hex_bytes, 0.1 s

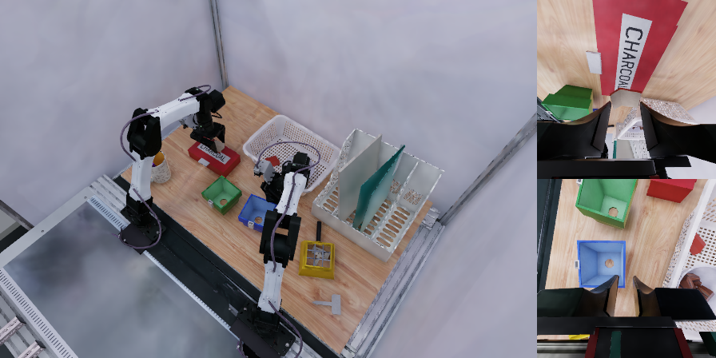R 4 1109 657, -64 72 28, 40 0 91, 27. L -211 1118 902, 1 100 0, 43 -1 90, 52. Camera 1235, 0 84 55, 100 0 0

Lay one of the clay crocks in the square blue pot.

800800800800800800AEC7FE7FB805800800800DFD
